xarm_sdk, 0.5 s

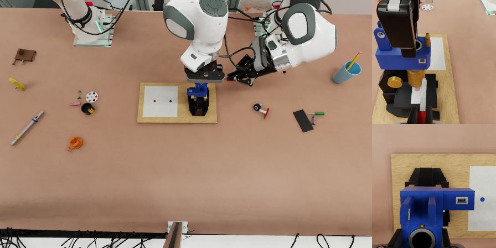R 411 85 224, 0 -1 -100, 0 -100 1, 46. L 388 208 218, -3 -74 -67, -100 2 3, 13. Camera 840 27 936, -32 0 -95, -1 100 0
right.set_servo_cartesian([410.8, 84.8, 224.0, 179.4, 0.1, 0.0])
right.set_gripper_position(444)
left.set_servo_cartesian([388.5, 208.2, 217.8, 177.8, -48.0, -89.7])
left.set_gripper_position(126)

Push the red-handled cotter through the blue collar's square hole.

right.set_servo_cartesian([410.6, 84.9, 224.3, 179.4, 0.1, 0.0])
right.set_gripper_position(60)
left.set_servo_cartesian([391.4, 188.5, 219.0, 178.0, -49.5, -88.4])
left.set_gripper_position(3)
